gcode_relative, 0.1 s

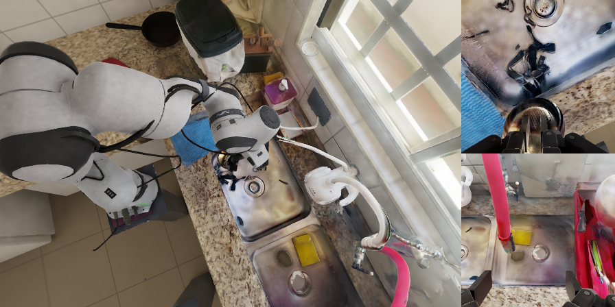R 355 -330 394, 49 2 -87, 1 -100 -2, 88. L 377 234 115, -34 5 -94, -46 -88 11, 16. Camera 296 9 978, 11 27 -95, 92 -39 0

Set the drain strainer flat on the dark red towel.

T1 G91 G1 X0.0 Y0.0 Z0.0 A0.0 B0.0 C0.0 S88.1
T2 G91 G1 X-3.2 Y10.7 Z2.1 A-0.2 B0.1 C1.0 S39.4
